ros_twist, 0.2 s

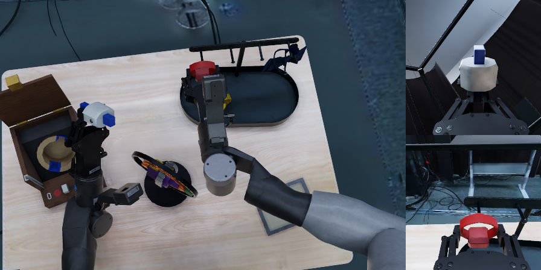R 558 -60 175, 97 -1 -26, -1 -100 0, 56. L 454 174 292, 64 -18 74, 47 -67 -57, 13. Camera 120 -1 1121, 30 -4 -95, -13 -99 0

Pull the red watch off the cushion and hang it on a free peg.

right_twist: {linear: {x: 0.049, y: -0.003, z: 0.000}, angular: {x: 0.00, y: 0.00, z: 0.00}}
right_gripper: {position: 0.015}
left_twist: {linear: {x: 0.000, y: 0.000, z: 0.000}, angular: {x: 0.00, y: 0.00, z: 0.00}}
left_gripper: {position: 0.000}
